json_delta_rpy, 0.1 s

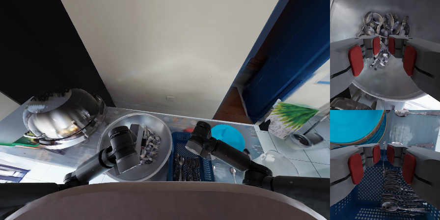R 334 -313 154, 3 -37 -93, -100 5 -5, 22. L 367 144 228, 29 0 -96, -95 10 -29, 25. Base. Head 0 50. Camera 78 0 943, 63 0 -77, 0 -100 0

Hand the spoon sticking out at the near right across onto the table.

{"right": {"position": {"x": -0.2, "y": -0.7, "z": -0.4}, "grip": 0.27}, "left": {"grip": 0.29}}
